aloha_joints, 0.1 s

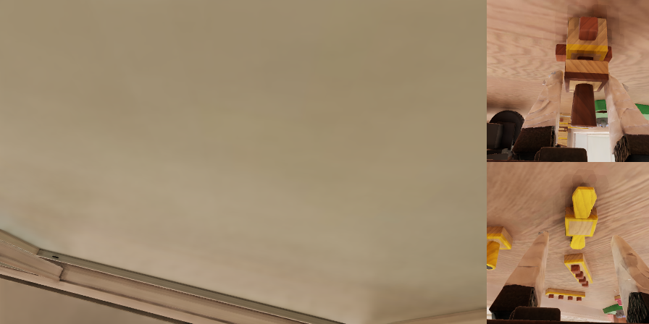R joints -57 162 -63 -60 69 98, 9 -626 53, 22 26 -94, -77 63 0, 50. L joints 55 158 -66 -14 -71 -36, -11 553 58, 6 -49 -87, 99 11 0, 31. Camera 521 97 952, -45 -9 -89, -19 98 0
[0.964, 2.765, -1.159, -0.238, -1.243, -0.622, 0.31, -0.998, 2.831, -1.095, -1.048, 1.209, 1.706, 0.50]

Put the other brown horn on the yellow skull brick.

[0.962, 2.767, -1.168, -0.229, -1.239, -0.613, 0.00, -0.992, 2.833, -1.086, -1.070, 1.203, 1.719, 0.49]
